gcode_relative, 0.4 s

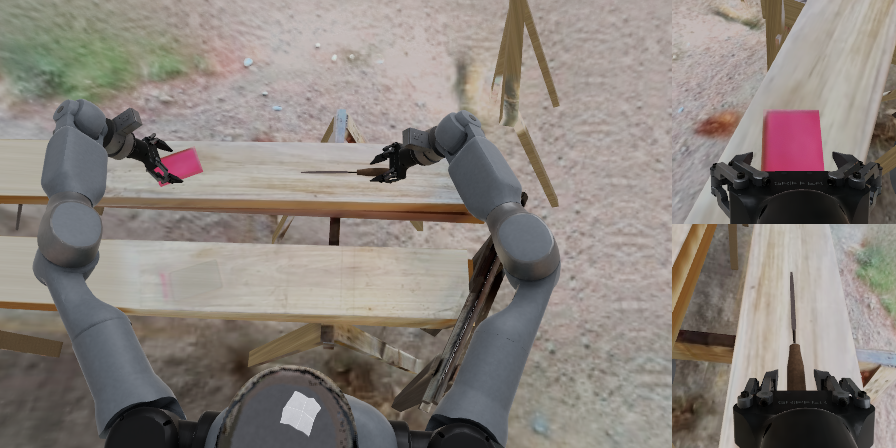R 679 -112 16, 12 58 -81, 98 4 17, 45. L 669 403 12, 20 -42 -88, -90 -44 0, 100. Camera 15 -39 1185, 40 1 -92, 5 -100 1

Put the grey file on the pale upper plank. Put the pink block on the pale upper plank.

T1 G91 G1 X-6.3 Y-32.5 Z52.7 A0.0 B0.0 C0.0 S45.9
T2 G91 G1 X-11.1 Y22.0 Z56.0 A0.0 B0.0 C0.0 S99.7
